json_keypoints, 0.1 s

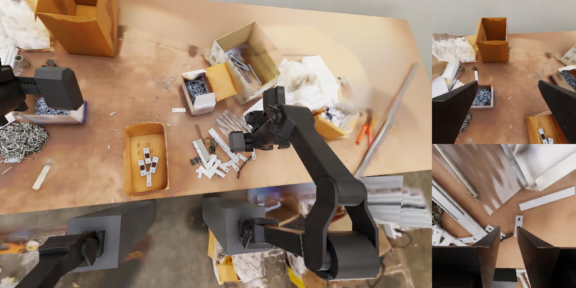R 270 -251 48, -3 0 -100, 7 -100 0, 23. L 351 233 291, 77 0 -63, -1 -100 0, 86. Camera 141 -21 630, 23 -18 -96, -4 -98 17
{"right": {"points": [274.0, -250.7, 167.9, 268.9, -230.0, 47.9, 271.9, -272.5, 48.0]}, "left": {"points": [257.7, 234.0, 367.3, 350.4, 180.6, 291.4, 350.9, 286.4, 291.4]}}

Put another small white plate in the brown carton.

{"right": {"points": [262.9, -271.0, 155.8, 257.9, -251.7, 35.6, 260.8, -294.0, 36.1]}, "left": {"points": [257.6, 233.8, 367.2, 350.5, 180.7, 291.5, 350.9, 286.4, 291.6]}}
